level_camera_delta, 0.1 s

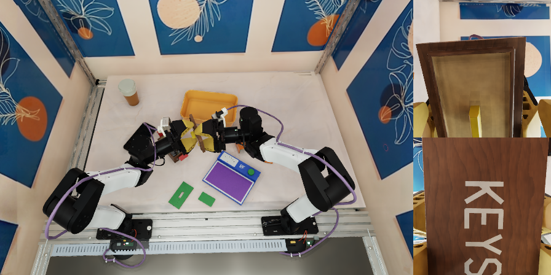R -35 733 428, -99 10 -3, 10 99 -3, 76. L -63 731 448, 88 -8 47, -9 -100 0, 93. Camera 961, -2 86 51, 100 2 0

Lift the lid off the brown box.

R502498505503502501495 L494504506499496500500
